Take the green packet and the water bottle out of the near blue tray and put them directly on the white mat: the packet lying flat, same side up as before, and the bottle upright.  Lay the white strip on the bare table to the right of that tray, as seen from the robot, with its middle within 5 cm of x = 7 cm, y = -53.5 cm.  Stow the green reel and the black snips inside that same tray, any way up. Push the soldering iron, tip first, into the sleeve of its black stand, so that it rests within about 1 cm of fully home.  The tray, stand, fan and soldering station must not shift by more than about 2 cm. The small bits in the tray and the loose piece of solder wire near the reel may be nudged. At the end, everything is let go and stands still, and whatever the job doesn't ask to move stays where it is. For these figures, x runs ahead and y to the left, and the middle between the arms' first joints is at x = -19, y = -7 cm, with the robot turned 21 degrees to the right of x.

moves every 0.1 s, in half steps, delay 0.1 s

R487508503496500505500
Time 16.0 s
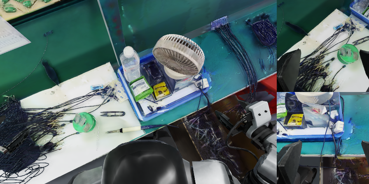C575 R569633272462557573589503545080e573628207 L413618260531562572593496463080e427604195

R471516507493500510500
R439536512485500525488
R411552515478498535488
R392566516472498542484
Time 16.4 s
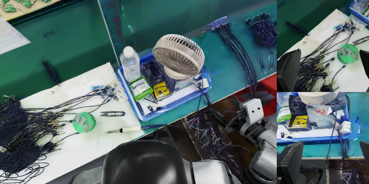C575 R563636274457557570589514543073e573630210 L413618260531562572593496463080e427604195

R386570514468496541490
R378566507469492535485
R370558503472490532490
R364550497479490517486
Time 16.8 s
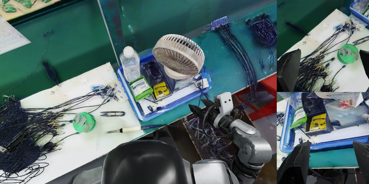C575 R546648278446557562584538538054e569637217 L413618260531562572593496463080e427604195

R361544492482488503490
R353534482489486489486
R352528480491486481490e482514541
R347524474494484476486e469518560
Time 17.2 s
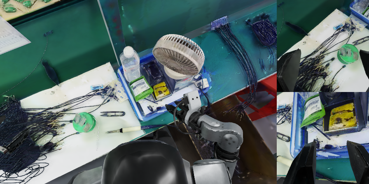C575 R524657279446564555584540537037e562643223 L413618260531562572593496463080e427604195

R350526471493486473490
R375524471494488478491
R409522475493490479495
R453514483497494487500
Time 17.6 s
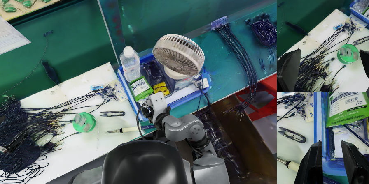C575 R502661276452573550587529541024e553646233 L413618260531562572593496463080e427604195

R476504489499494496500e492500514
R491498495e506496510
R490494497
R487490496
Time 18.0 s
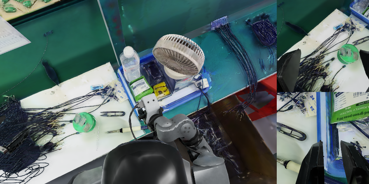C575 R499663275456576548588525541022e551647235 L413618260531562572593496463080e427604195

R488490497
R492492498
R494494498
R496496499
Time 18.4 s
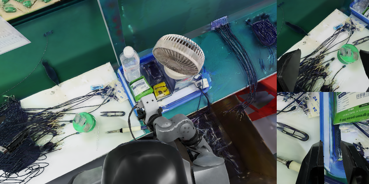C575 R498662275455576548587525542022e551647236 L413618260531562572593496463080e427604195

R497498497
hold
hold
hold
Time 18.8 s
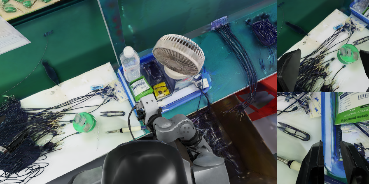C575 R498662275455575548587525543022e550647236 L413618260531562572593496463080e427604195

hold
R497508503
R494516507
R492536514
R491550516
R494548515
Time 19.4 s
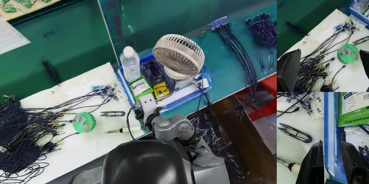C575 R495665276452574547586528543022e550647235 L413618260531562572593496463080e427604195

R499540510
R501524504501502496489
R503512503501502496489
R510512503500502494488
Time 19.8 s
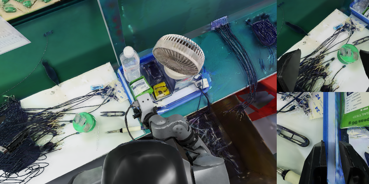C575 R493669277452574547585528544016e549647234 L413618260531562572593496463080e427604195

R513512504500504494493
R515512504500504494500
R513512504500504494500
R512512503500504494500
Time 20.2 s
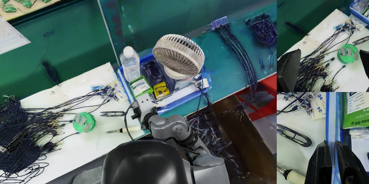C575 R493669277451573547585529544011e549647234 L413618260531562572593496463080e427604195

R512504503500504494490
R513498504500504494490
R513480497505498495490
R507460491513492504490
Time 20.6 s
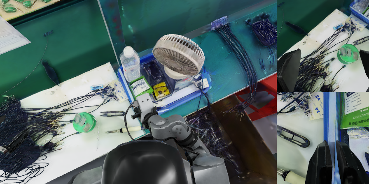C575 R494669277453574548586526543010e549647234 L413618260531562572593496463080e427604195

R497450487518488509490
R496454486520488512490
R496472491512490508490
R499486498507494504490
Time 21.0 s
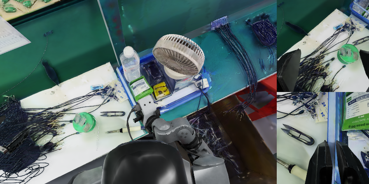C575 R494662275448568552583525550005e551647233 L413618260531562572593496463080e427604195

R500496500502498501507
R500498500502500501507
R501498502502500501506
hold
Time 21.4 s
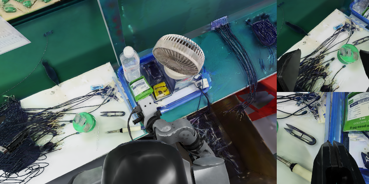C575 R494661275446567552582525552002e552647233 L413618260531562572593496463080e427604195

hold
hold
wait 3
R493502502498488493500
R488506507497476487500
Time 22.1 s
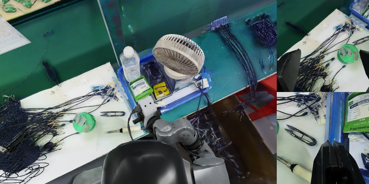C575 R494661275446566552581525553003e552646234 L413618260531562572593496463080e427604195

R474514511495450474500
R467522516493432465500
R462528516491420458500
R464534511486416454500e462410629
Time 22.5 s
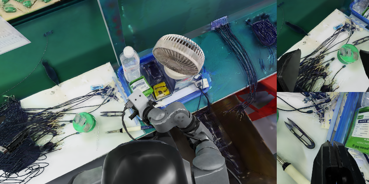C575 R488661279443574536564513576003e549640251 L413618260531562572593496463080e427604195

R472534511492420448500e452396613
R483534516499428444500
R492532512510436441500
R497526512520440437500
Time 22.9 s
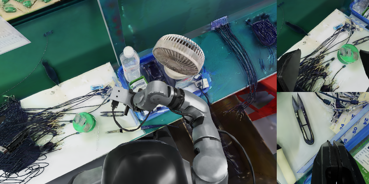C575 R482665281457590508522501598003e539623270 L413618260531562572593496463080e427604195

R503520511530444436500
R510514515539448434500e395420496
R514510516543450433500e394432477
R514508516545450434500
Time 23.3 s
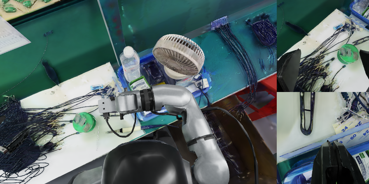C575 R481668280489598515480483596003e522609272 L413618260531562572593496463080e427604195

R512508516545452436500
R508502525548452439500
R509504536543464452500
R508508540534474466500
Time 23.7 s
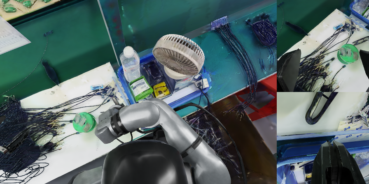C575 R482671277517591539440478577003e504603263 L413618260531562572593496463080e427604195

R509510544521490485500
R501508540514496496500
R500500531508502502500
R495494524508502502500
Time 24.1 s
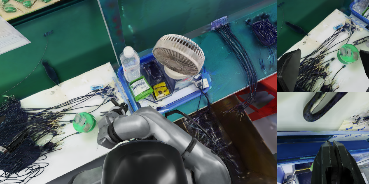C575 R485674281524584548431480569003e500605258 L413618260531562572593496463080e427604195

R493492517507502504500
R493490519507502504500
R493490519507502504500
R493490519507502504500
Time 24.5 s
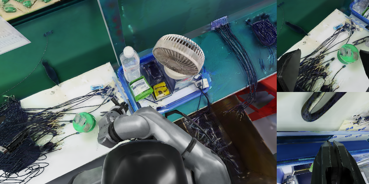C575 R485674282524584548431480569003e500605258 L413618260531562572593496463080e427604195

R494490515505502504500
R497494510
R498496506
R499498504
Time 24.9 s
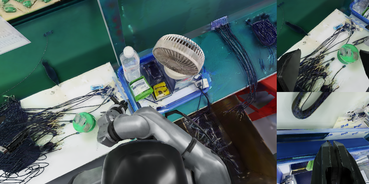C575 R484673283523583550431477569003e500605258 L413618260531562572593496463080e427604195

hold
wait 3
R499502504
R500506508
R501510517
